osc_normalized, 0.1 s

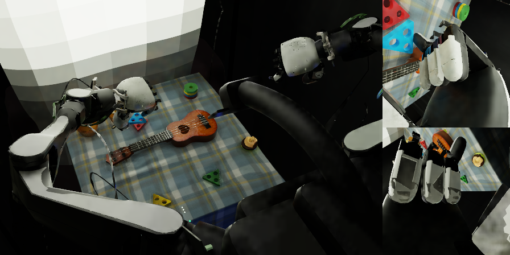R 414 -367 153, 1 0 -100, -45 -90 -1, 57, tips 40 116 72, 44 37 85, 26 79 3, 39 82 -12, 57 74 -22. L 542 64 57, 2 -6 -100, 24 -97 7, 45, tips 23 -107 82, 23 -41 88, 19 -76 14, 35 -75 4, 52 -75 -7. Camera -245 248 857, 62 -29 -73, -42 -91 0

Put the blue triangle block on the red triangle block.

[0.000, 0.000, 0.000, 0.000, 0.000, 0.000, -0.30, 0.000, 0.000, 0.000, 0.000, 0.000, 0.000, 0.000, 0.000, 0.000, 0.000, 0.000, 0.000, 0.000, 0.000, 0.000, 0.004, -0.017, -0.008, -0.008, -0.001, -0.013, 0.21, 0.000, 0.000, 0.000, 0.000, 0.000, 0.000, 0.000, 0.000, 0.000, 0.000, 0.000, 0.000, 0.000, 0.000, 0.000]
